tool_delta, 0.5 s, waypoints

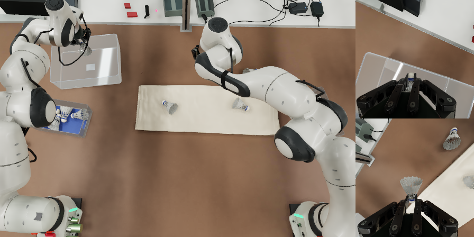R 97 1111 654, -7 99 12, 66 14 -74, 22. L -496 1145 812, -5 99 15, 91 -2 42, 20. Camera 1241, -1 94 33, 100 1 0

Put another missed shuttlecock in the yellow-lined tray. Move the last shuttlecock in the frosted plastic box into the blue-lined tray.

R577663425493487510478 L404443415503496492480
